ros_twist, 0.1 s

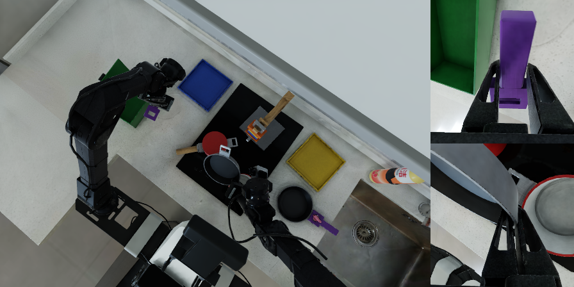R 275 -8 118, 26 51 -82, 27 -85 -45, 4. L 349 374 107, -4 26 -97, 19 -95 -26, 22. Camera 235 47 900, 14 9 -99, 56 -83 0

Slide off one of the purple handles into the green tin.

right_twist: {linear: {x: 0.009, y: -0.001, z: 0.001}, angular: {x: 0.05, y: -0.10, z: -0.01}}
right_gripper: {position: 0.000}
left_twist: {linear: {x: -0.006, y: 0.069, z: -0.015}, angular: {x: 0.05, y: 0.07, z: 0.09}}
left_gripper: {position: 0.000}
